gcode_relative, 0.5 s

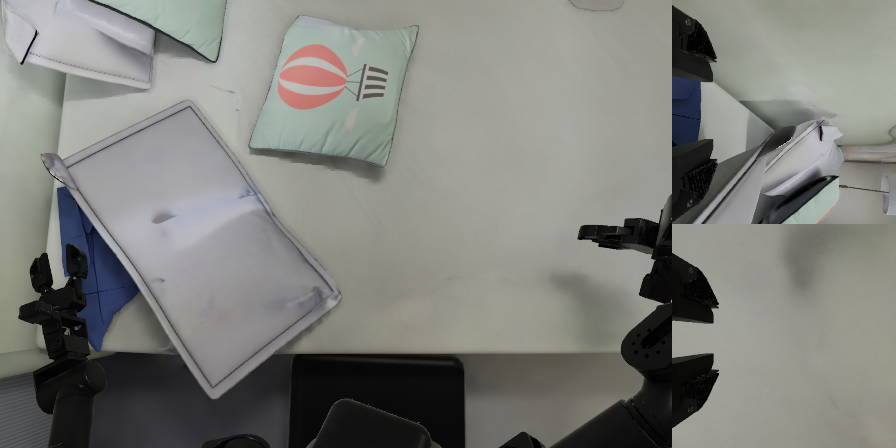R 453 -481 226, 9 35 -93, 22 90 36, 28. L 403 784 235, 90 37 -21, 37 -93 -4, 53. Camera 304 1 1337, 16 9 -98, 2 -100 -8

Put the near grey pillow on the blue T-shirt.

T1 G91 G1 X0.0 Y0.0 Z0.0 A0.0 B0.0 C0.0 S28.4
T2 G91 G1 X-54.4 Y-40.0 Z18.1 A-12.5 B-13.8 C10.6 S53.8
